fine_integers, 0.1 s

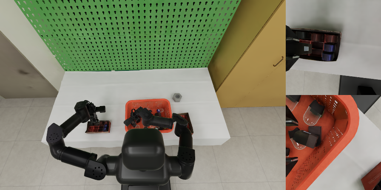R 425 95 147, 15 21 -97, 71 66 25, 53. L 394 432 202, -13 -5 -99, -98 -12 14, 22. Camera -89 -21 1403, 53 3 -85, 1 -100 -2
42534,9488,14745,12119,28162,3979,5302,39388,43200,20192,22628,-19921,-1059,2217

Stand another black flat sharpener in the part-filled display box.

43198,9417,14234,14502,28156,4003,5345,38839,46571,19797,22654,-20484,-723,0
